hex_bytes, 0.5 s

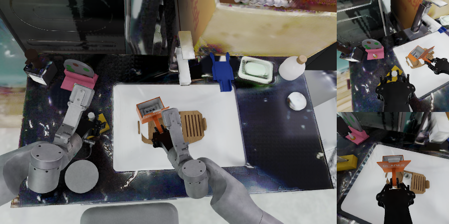R 81 853 255, -30 66 69, 92 0 39, 14. L -124 762 255, 20 71 68, 96 1 -29, 17. Camera 1012, 12 93 35, 99 -13 0

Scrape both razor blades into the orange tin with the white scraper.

800800800800800800FFF7FD80780080B8077F582F
